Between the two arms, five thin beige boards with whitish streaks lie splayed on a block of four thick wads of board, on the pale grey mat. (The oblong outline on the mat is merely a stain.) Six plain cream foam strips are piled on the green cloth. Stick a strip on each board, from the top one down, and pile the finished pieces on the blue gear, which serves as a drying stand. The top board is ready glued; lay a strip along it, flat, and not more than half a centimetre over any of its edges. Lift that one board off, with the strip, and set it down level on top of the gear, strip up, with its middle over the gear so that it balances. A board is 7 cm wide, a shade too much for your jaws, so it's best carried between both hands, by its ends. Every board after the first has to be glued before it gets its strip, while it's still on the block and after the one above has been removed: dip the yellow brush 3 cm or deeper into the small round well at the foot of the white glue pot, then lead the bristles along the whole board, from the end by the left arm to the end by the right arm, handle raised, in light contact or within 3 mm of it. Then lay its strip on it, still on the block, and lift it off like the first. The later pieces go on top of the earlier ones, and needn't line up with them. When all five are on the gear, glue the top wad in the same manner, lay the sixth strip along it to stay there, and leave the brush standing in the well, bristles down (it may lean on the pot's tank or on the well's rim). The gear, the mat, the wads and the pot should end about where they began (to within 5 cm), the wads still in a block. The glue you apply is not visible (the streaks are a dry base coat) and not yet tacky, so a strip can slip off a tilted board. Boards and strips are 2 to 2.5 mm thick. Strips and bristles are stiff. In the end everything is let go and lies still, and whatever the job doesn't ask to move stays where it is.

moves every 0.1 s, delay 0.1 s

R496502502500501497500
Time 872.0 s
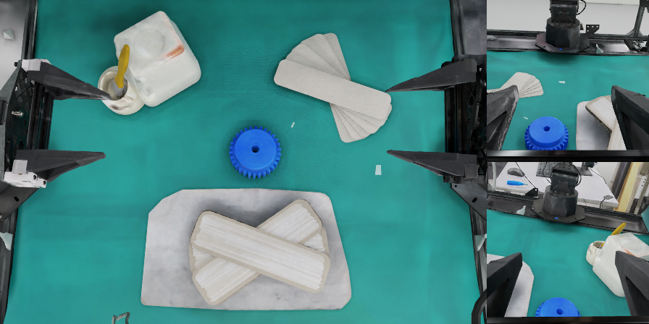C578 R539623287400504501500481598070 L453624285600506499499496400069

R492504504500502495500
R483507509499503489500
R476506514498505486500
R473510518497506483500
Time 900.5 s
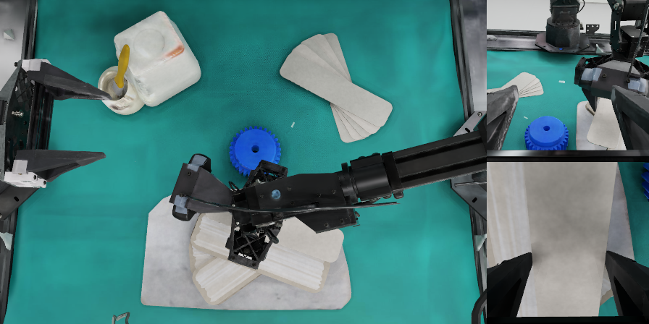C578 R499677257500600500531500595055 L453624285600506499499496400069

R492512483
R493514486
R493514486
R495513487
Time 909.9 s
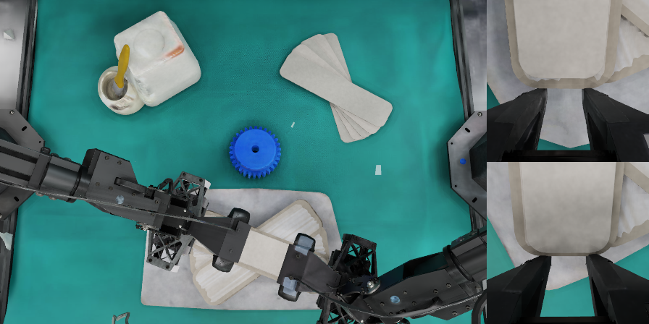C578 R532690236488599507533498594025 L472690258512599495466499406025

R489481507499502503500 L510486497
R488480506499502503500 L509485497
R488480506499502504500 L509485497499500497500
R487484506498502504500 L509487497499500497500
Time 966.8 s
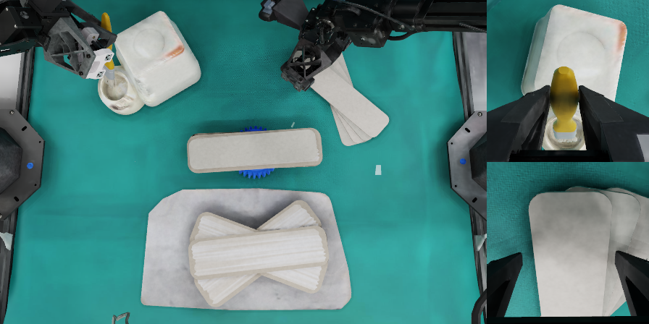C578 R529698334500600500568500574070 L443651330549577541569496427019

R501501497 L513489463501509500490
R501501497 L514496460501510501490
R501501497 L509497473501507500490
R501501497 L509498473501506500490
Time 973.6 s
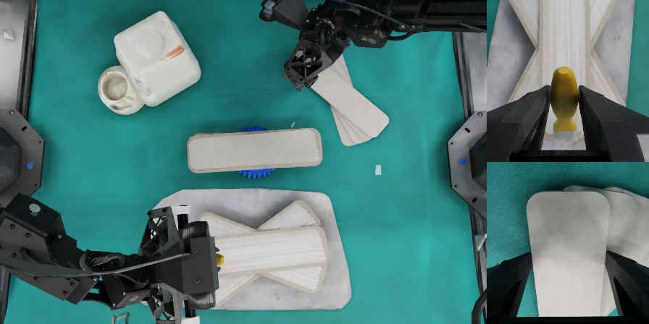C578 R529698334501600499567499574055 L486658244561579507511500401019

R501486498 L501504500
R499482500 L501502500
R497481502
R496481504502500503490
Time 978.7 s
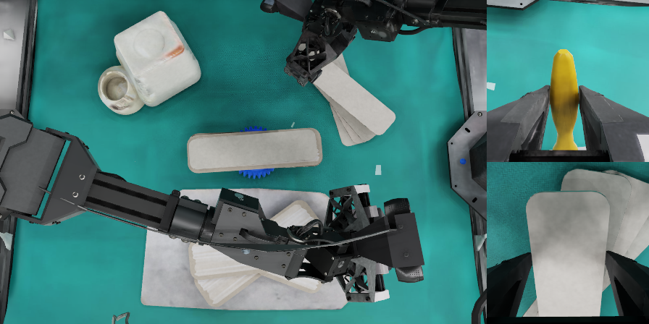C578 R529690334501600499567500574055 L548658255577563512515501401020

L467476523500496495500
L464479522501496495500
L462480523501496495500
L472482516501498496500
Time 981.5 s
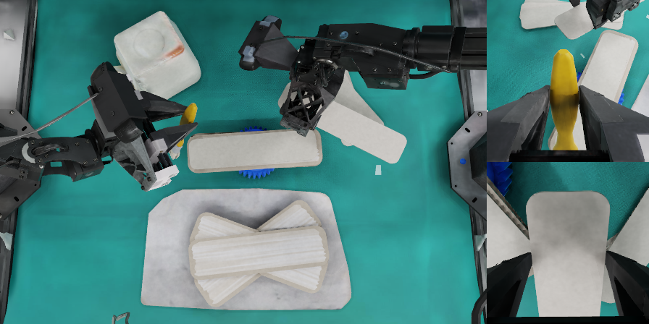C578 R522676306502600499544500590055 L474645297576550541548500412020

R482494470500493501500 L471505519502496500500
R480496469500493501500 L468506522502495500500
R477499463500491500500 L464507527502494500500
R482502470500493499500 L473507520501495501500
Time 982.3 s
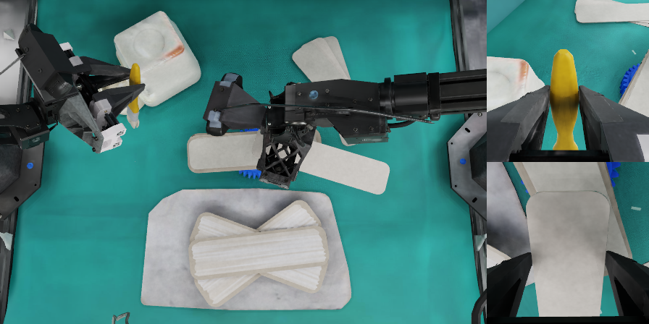C578 R510673286501600500526500596055 L455645312572546551558499419020

R481505470500493500500 L479512523501495502500
R479506468500492500500 L478516526501495502500
R476507463500491500500 L475517533502494501500
R482506469500493500500 L481515525502496502500
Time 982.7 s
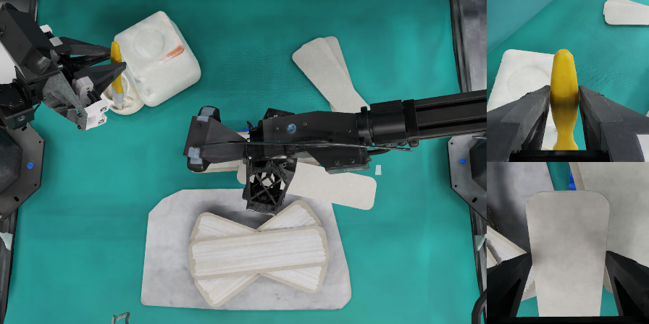C578 R504674276501600500518500598055 L447647321570544556563499423020

R482506469500493500500 L487514519501497502500
R479507468500492500500 L491515515500498502500
R476508463500490500500 L490516518500497502500
R482507469500492500500 L491515514500497503500
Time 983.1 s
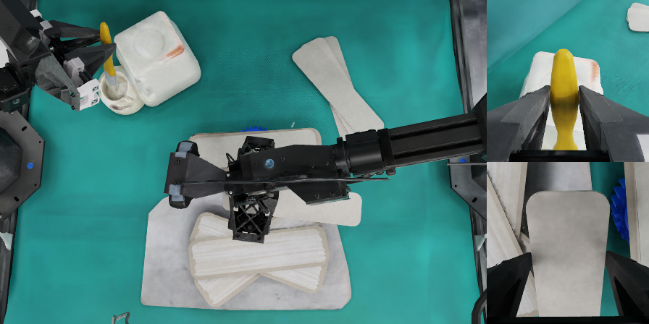C578 R497676266501600500509500600055 L444648328568542560566498425020

R483507469501492500500 L494514507500499504500
R481509467501491500500 L497512501499500504500
R479509463500490500500 L497511501499500503500
R484508469500492500500 L497510501499499503500
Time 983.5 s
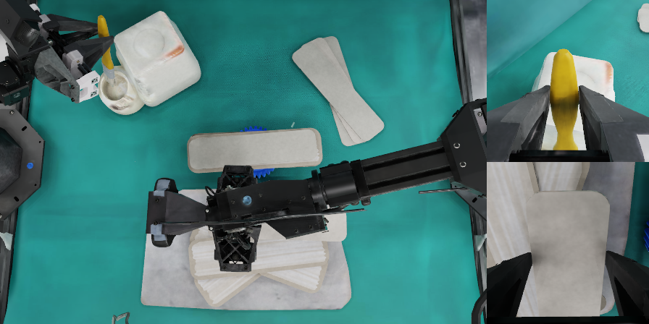C578 R491678256501600500499500600055 L443649330568543560567499426020

R487508473500493500500 L497510501499499503500
R487509477500494500500 L498511500499499503500
R488510479500494500500 L498511500
R491509480500494500500 L498508499
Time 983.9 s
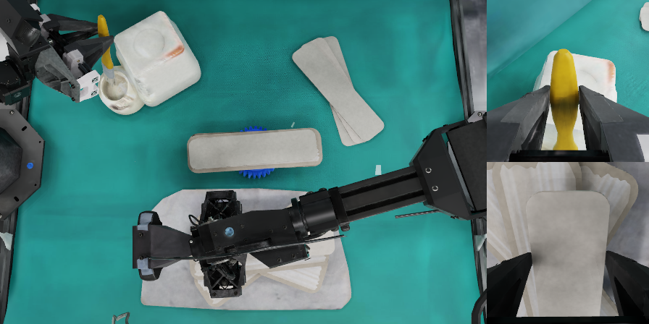C578 R487681249502600500492500600055 L443651331566544561568500426020

R494506484500496501500 L499505499
R496507490 L500502498
R496508493
R496509494
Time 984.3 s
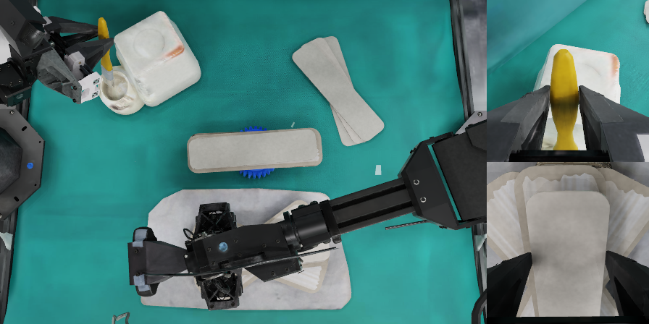C578 R486683246502600500490500599055 L442652330566545561568500427020

R497510494
R497509494500498500500
R498508494
R499509494
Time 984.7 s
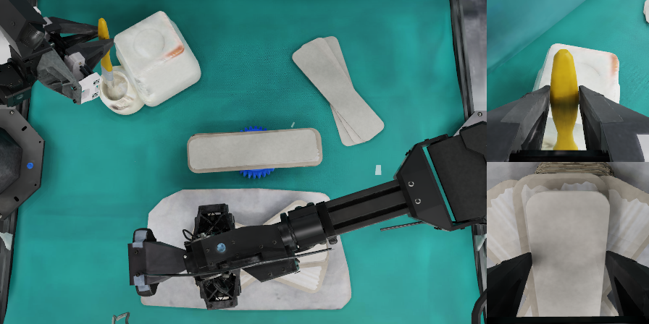C578 R486686246502600500489500599055 L442652330566545561568500426020

R498506494
R499504494
R500504495
R499503494
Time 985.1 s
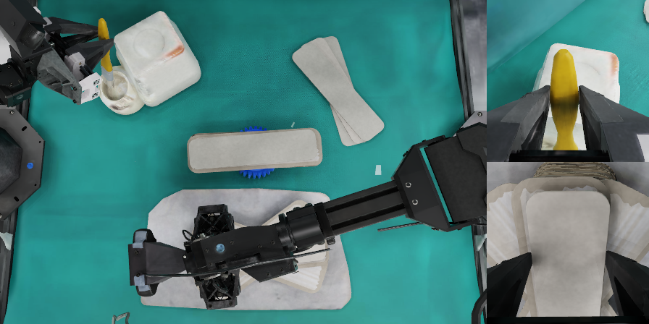C578 R485686246502600500489500599055 L442652330566545561568501426020

R499502494
R500503495
R500501495
R499500497
hold
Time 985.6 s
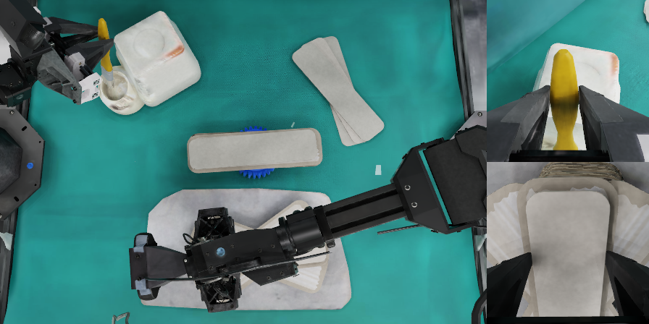C578 R486687244502600500488500599055 L442652330566545561568501426020

hold
hold
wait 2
R500501501500500500490 L500502500501501498490
L501504500502501497490
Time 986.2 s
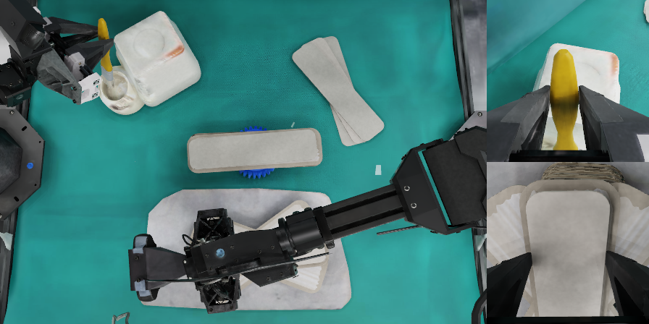C578 R485687244502600500488500599055 L442652330566544561568500427020

R500502501 L501509501503502497490
R500503502 L501514501504502498490
R501504501 L500518501504502500490
R501503501 L500522502504501501490
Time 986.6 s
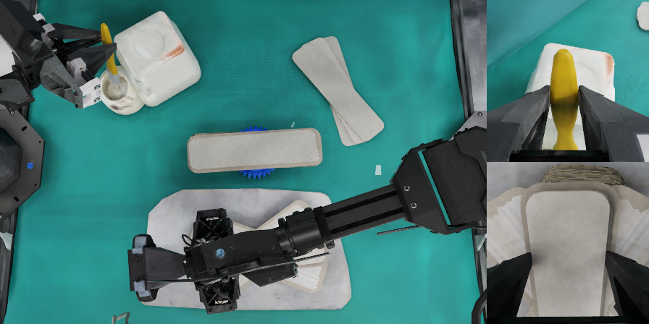C578 R485687244501600500488500599055 L443656330569540560566498425019

R502503502 L500524502503501501490
R502503502 L500524501
R502503502501501499514 L499519501
R503503501501500499512 L499513501
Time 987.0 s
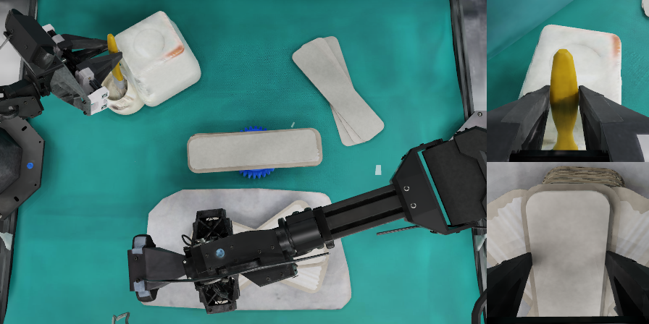C578 R485687244501600500488500599058 L443664330569539560566500425019

R502502501500500499507 L499507501
R502502502 L499503502
R502495501 L498501502500499500531
R501487500 L498500502500499500531
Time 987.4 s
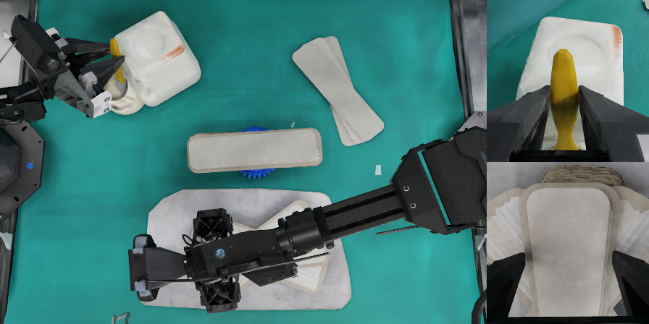C578 R485688244502600500488500599065 L443666330570539560565501424028

R509483501500500501500 L498500501500499500522
R515479501499501503500 L498500501500499500505
R526478502499501505460 L496499499
R534480502499500506460 L494497497
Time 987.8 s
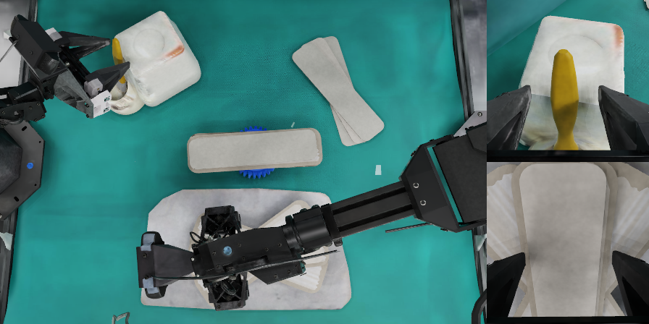C578 R491686246503600501489500599051 L442666330569539561566501425050

R537483501499500506474 L494497495
R539486500499500506493 L491497489
R540488501499500506500 L489495484498501501500
R541489502499500505500 L487494481
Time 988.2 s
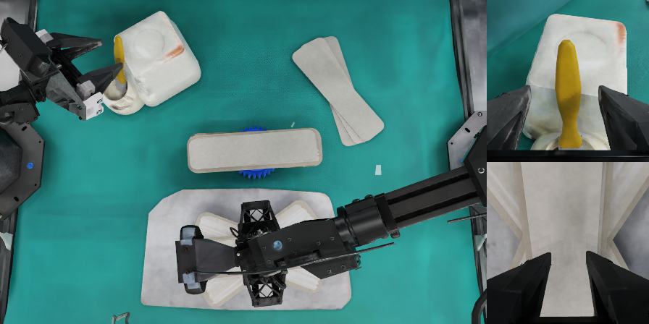C578 R505683247497600500489499599025 L439664327569539561566502425050

R528491501499500504500 L491498485497501500500
R528493501499500504500 L498503481495502502500
R534496502499500504500 L502507477494504505500
R540496502499500505500 L506508470493506506500
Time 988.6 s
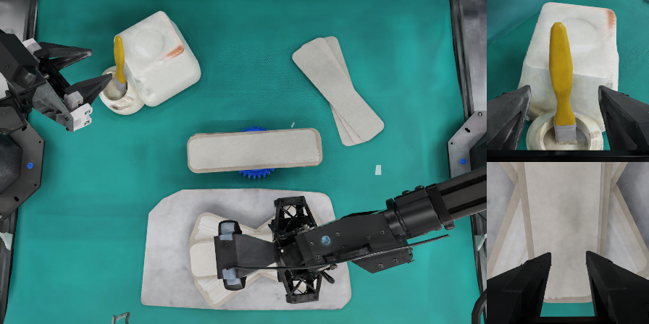C578 R517682249494600500489500599025 L437664321569543558564502423050

R529496500499499504500 L506504479495504504500
R528500501499499503500 L509504477494504505474
R533505503500500504500 L512505472493505507474
R539507503500500504500 L515508464492507508485
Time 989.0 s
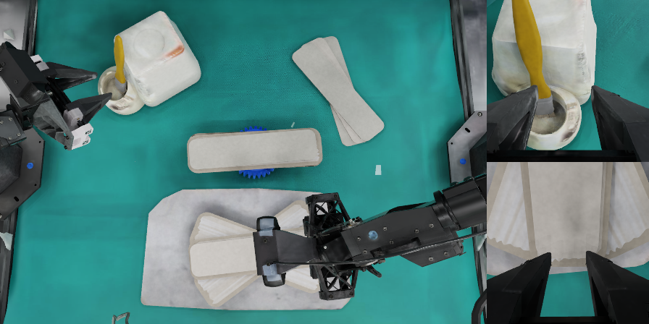C578 R528682250490599499490500599025 L438667313568553551559502420026

R528505500500499503500 L512505473494505505500
R522509500499499503500 L512506472495505506500
R521514502 L514508468494506509500
R522516502500500503500 L516508461493509510500
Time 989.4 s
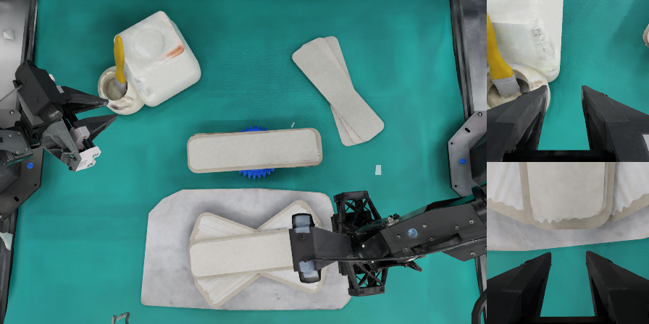C578 R537685251486599498489500599025 L441671303565563543554502416024

R512514500 L516509460493509510500
R500511498 L516510459493508510500
R494510498 L516509459493508510500
R493510499 L516509458493508510500
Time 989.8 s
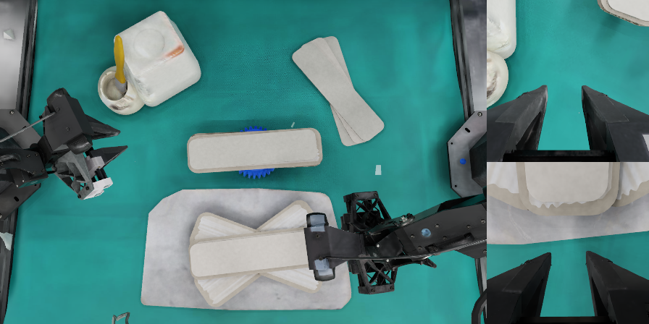C578 R539688251483599498489500599025 L445675290558574533545503411024

R492508499 L516509457492508511500
R489505499 L515509459493508510500
R491504499 L516509458493508510500
R494503499 L516509456493508510500
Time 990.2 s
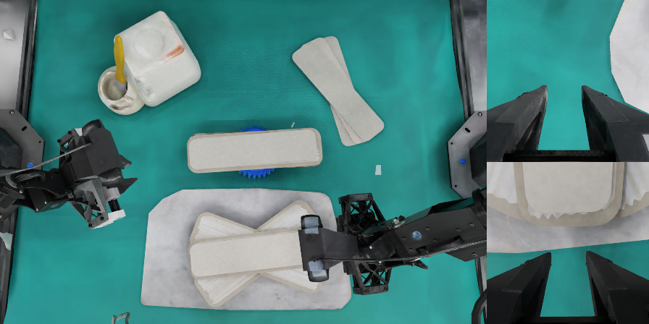C578 R538690250484599499489499599025 L449680278549584523537504407024

R495503500 L516508457494508510500
R496502499 L516508457494508510500
R496502499 L515509457494508511500
R496502500 L515508458494507510500
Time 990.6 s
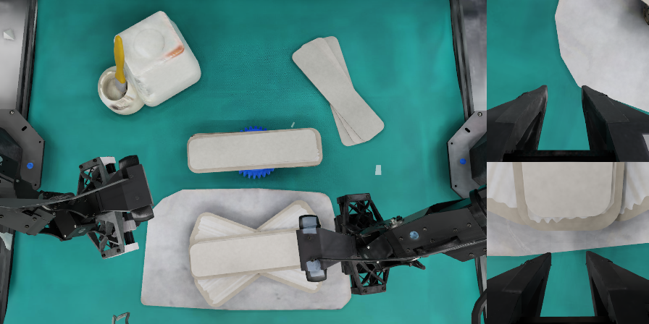C578 R537690250484599499489499599025 L453685265536592514527504404024

R497502500 L515508457494507511500
L516507457495507511500
L516506458495507510500
L511501471496504505500
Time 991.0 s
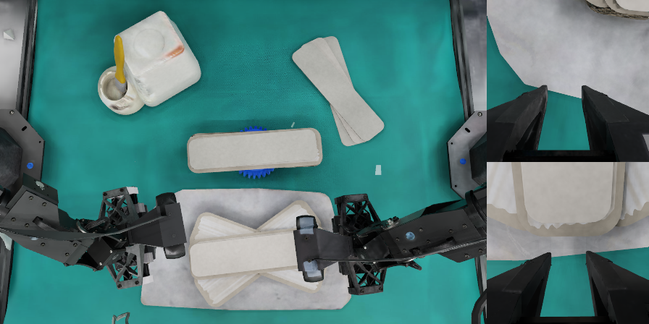C578 R536691250484599499489499599025 L456689252522597507518504402024

L512501476496503503500
L515501478497503503500
L516501478497504503500
L514499482497503501500
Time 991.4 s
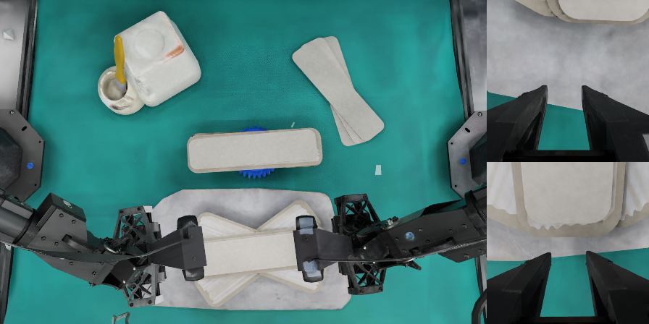C578 R536691250484599499489499599025 L459692246515599505514503401024

L514498488497501499500
L515497492498501498500
L515496494
L515496494498500498500
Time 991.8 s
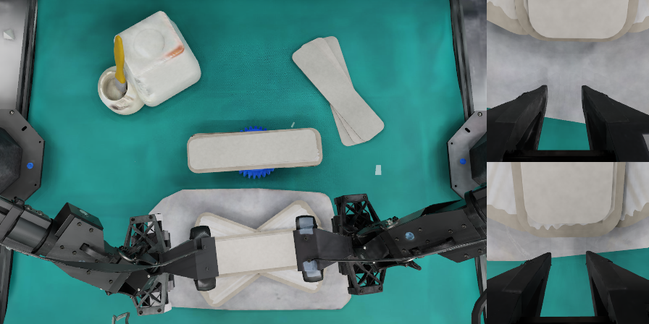C578 R536691250484599499489499599025 L462693244513599505512503401024

L514496496498500497500
L514495497498500497500
L515495497498500497500
L513494497497500497500
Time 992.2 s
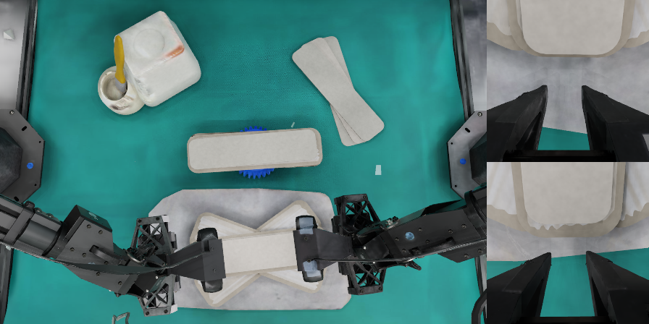C578 R536691250484599499489499599025 L464695243512599505512503401024

L510493497497500497500
L509492496498499497500
L508493496498499497500
L508493497498500497500
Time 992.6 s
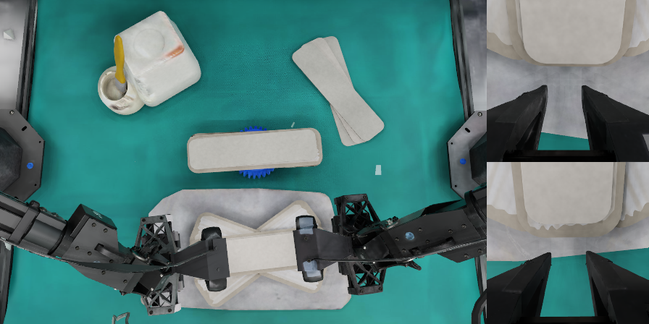C578 R536691250484599499489499599025 L465694243513599504512503401024

L506494497498500497500
L504495498
L503495499
L502496499
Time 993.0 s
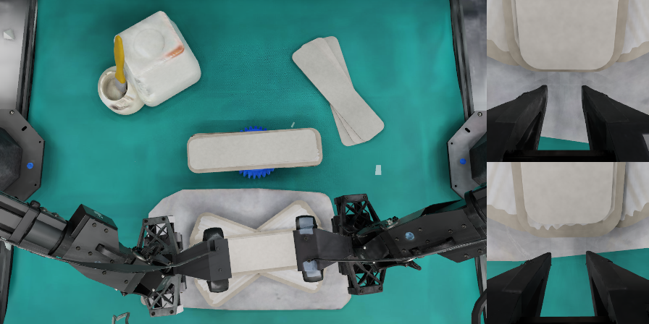C578 R536691250484599499489499599025 L466694243514599503512501401024

L502496499
L501497499
hold
hold
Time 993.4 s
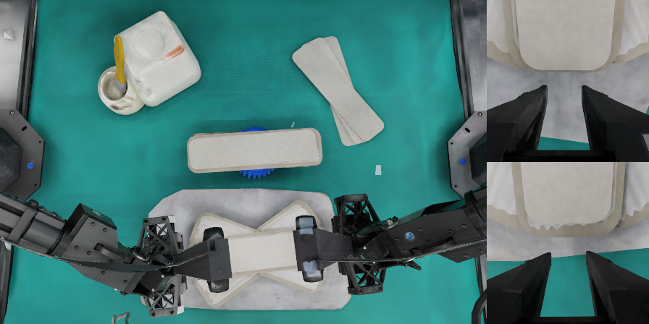C578 R536691250484599499489499599025 L466693243515599502512501401024

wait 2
R498499500 L502500501
R496500500 L504500502
R492500500 L508500503
R490500500 L510501503
R488500500 L511503504
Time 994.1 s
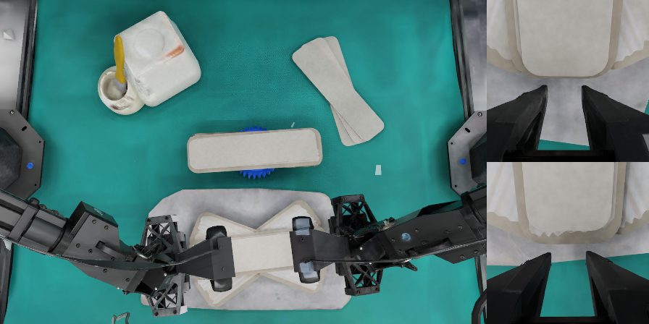C578 R534691250484599499489499599025 L469692243516599501512499401024

R488500500 L511505504
R490500499 L509506504
R490499500 L509506504
R490498500 L509506505
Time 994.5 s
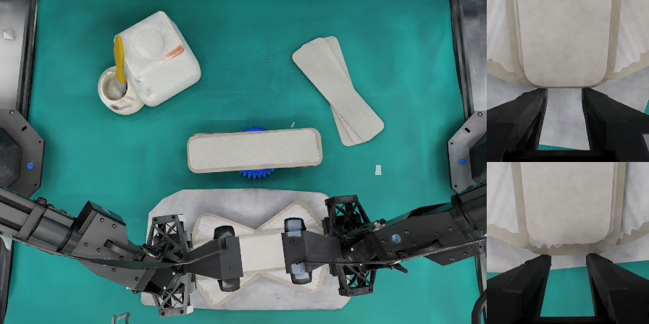C578 R533691250486599500488499599025 L470692243514599502511500401024

R490498500499501503500 L509505505
R490498500499501503500 L509504505
R490498499498501503500 L509504505
R490494500498501503500 L509500505
R489489500499501503500 L509496505
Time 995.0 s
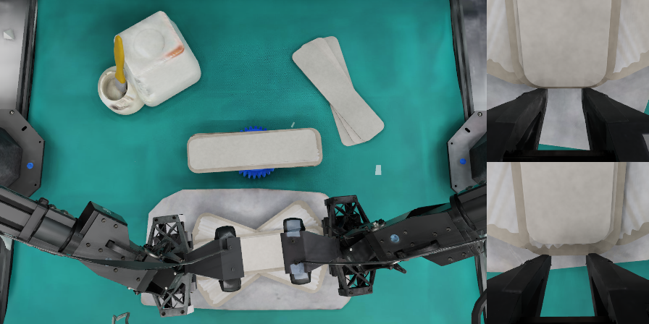C578 R533691250487599500488499599025 L470692243514599502511500401024

R489485500499501503500 L510492505
R490481500499501503500 L510488505
R489480500498501504500 L510487505
R489480499498501505500 L510486505
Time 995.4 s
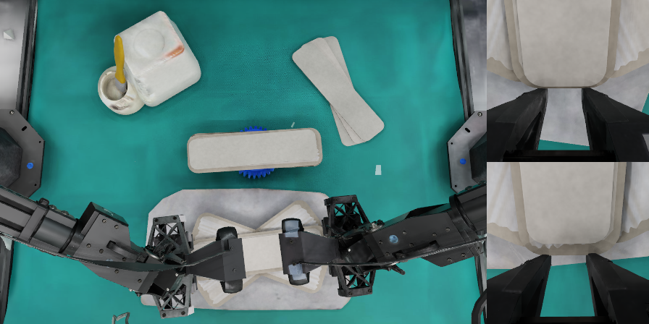C578 R533689250489599500488498599025 L470690243512599502511501401024

R489483499498501505500 L511489505
R489486500498501505500 L511492505
R489488500498501505500 L510493505500499497500
R489488499498500505500 L511493505500499497500
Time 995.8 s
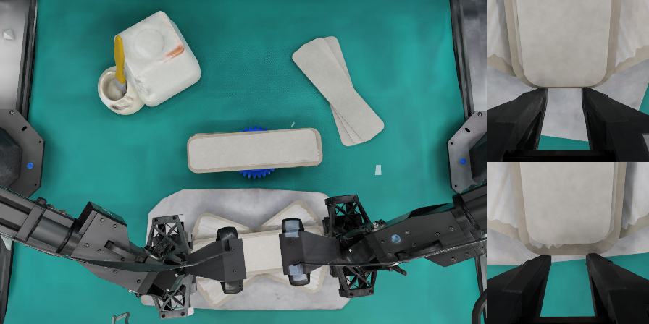C578 R533688250489599500488498599025 L470689243512599502511501401024

R489488499498500505500 L510493505500499497500
R489488500498501505500 L510494505500499497500
R489488500498501505500 L511494505500499497500
R489488500498501505500 L511494505500499497500
R489483500498501505500 L510489505500500497500
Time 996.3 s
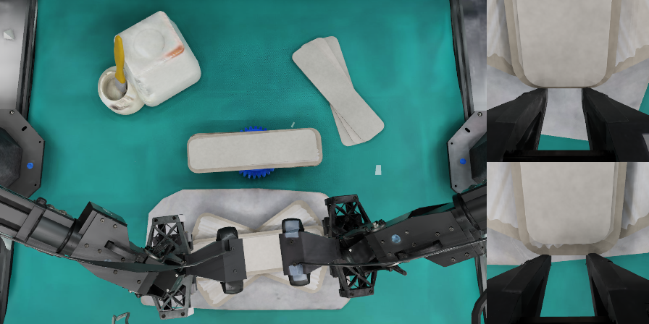C578 R533688250489599500488498599025 L470689243512599503511501401024

R489478499498501505500 L511484505499500497500
R489472502498501505500 L510478508499500497500
R489468506498501505500 L511474511500499496500
R489474516498501505500 L510480523500499496500
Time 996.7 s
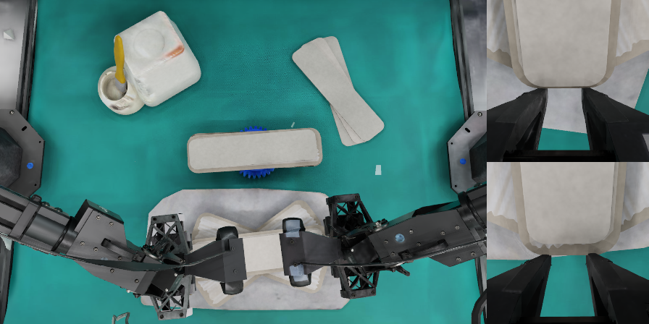C578 R533683250489599500488498599025 L470684243512599502511501401024

R489481525498502505500 L509487532500500497500
R488487535498503505500 L509493544
R489490542499504505500 L509496552500500497500
R490491535499504505500 L510496545500499496500
